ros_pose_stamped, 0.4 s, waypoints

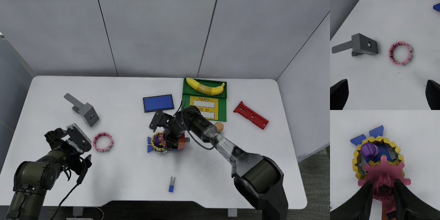R 346 8 105, 9 24 -97, 94 -33 0, 23. L 243 285 264, 58 -2 -81, -62 -66 -42, 89. Camera 17 27 952, 46 0 -89, 3 -100 2
right_pose: {position: {x: 0.3458, y: 0.0080, z: 0.1045}, orientation: {x: -0.809, y: -0.573, z: -0.106, w: 0.073}}
right_gripper: {position: 0.0228}
left_pose: {position: {x: 0.2425, y: 0.2853, z: 0.2637}, orientation: {x: -0.867, y: 0.394, z: -0.282, w: 0.115}}
left_gripper: {position: 0.0889}

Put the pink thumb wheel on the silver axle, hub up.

right_pose: {position: {x: 0.3466, y: 0.0070, z: 0.0869}, orientation: {x: -0.810, y: -0.573, z: -0.101, w: 0.074}}
right_gripper: {position: 0.0000}
left_pose: {position: {x: 0.2419, y: 0.2852, z: 0.2639}, orientation: {x: -0.866, y: 0.399, z: -0.279, w: 0.113}}
left_gripper: {position: 0.0897}
